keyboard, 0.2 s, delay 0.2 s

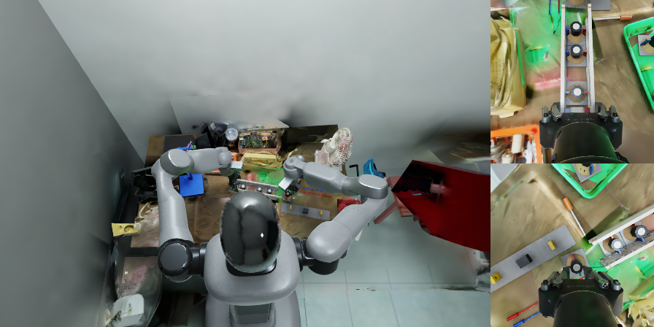R 198 1455 637, 0 100 2, -75 -1 66, 28. L -66 1476 692, 26 96 -5, -20 0 -98, 65. Camera 1502, -2 87 49, 100 2 0

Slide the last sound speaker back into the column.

R> a4 f2 x28 L> x41
